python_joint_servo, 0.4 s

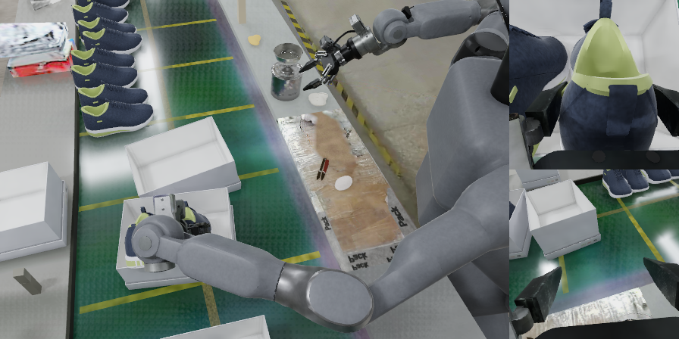R joints -144 25 107 135 87 -33 8, 422 -340 260, 77 20 -60, 26 -97 0, 88. L joints -13 -56 39 -48 -23 21 75, 651 187 129, 10 -57 -82, -96 -28 8, 80. Camera 367 700 1039, 13 -63 -76, -98 -20 0
right.servo_j([-2.512, 0.443, 1.871, 2.354, 1.525, -0.570, 0.146])
right.gripper.move(0.088)
left.servo_j([-0.223, -0.975, 0.682, -0.837, -0.398, 0.362, 1.310])
left.gripper.move(0.080)

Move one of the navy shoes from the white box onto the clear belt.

left.servo_j([-0.222, -0.971, 0.682, -0.840, -0.400, 0.362, 1.303])
left.gripper.move(0.024)
